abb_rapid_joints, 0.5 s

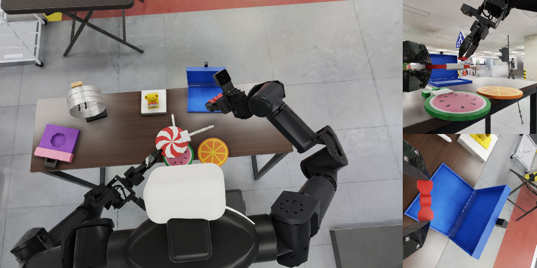R joints -44 -40 43 -100 -83 67 -31, 536 -130 131, 49 28 -82, 48 -88 -2, 68. L joints 4 56 -46 -96 -59 -9 40, 346 115 95, 64 -77 0, 0 0 -100, 7. Camera 38 -32 1269, 30 -2 -95, -11 -99 -1
T_ROB_R: MoveAbsJ [-44.2,-39.6,42.5,-99.7,-82.7,67.2,-31.3], vmax, fine, tool0;
T_ROB_R: g_MoveTo 67.8;
T_ROB_L: MoveAbsJ [4.0,56.3,-46.2,-95.6,-58.9,-9.5,39.5], vmax, fine, tool0;
T_ROB_L: g_MoveTo 7.0;

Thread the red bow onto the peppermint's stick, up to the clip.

T_ROB_R: MoveAbsJ [-58.0,-50.0,54.2,-107.0,-63.3,67.8,8.4], vmax, fine, tool0;
T_ROB_R: g_MoveTo 27.1;
T_ROB_L: g_MoveTo 0.0;
